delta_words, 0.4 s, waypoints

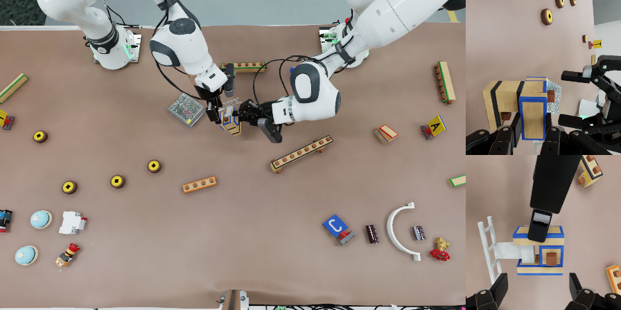R -67 892 492, 22 95 -22, -2 -22 -98, 76. L 1 901 488, -84 52 17, -48 -85 20, 31. Camera 1038, -2 94 35, 100 2 0

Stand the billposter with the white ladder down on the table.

R right 12 down 30 near 8 tipright 1 close 1 L right 0 close 30
